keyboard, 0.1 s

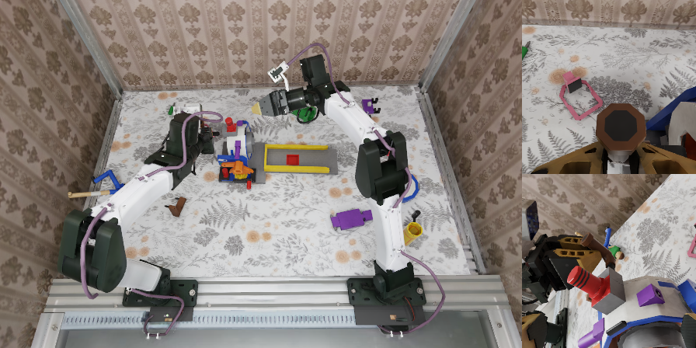R -28 723 615, -96 26 -6, 16 73 67, 79. L -193 762 567, 9 55 83, 99 -10 -4, 14. Camera 948, -3 87 49, 100 3 0

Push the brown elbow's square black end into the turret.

L> w1 x14
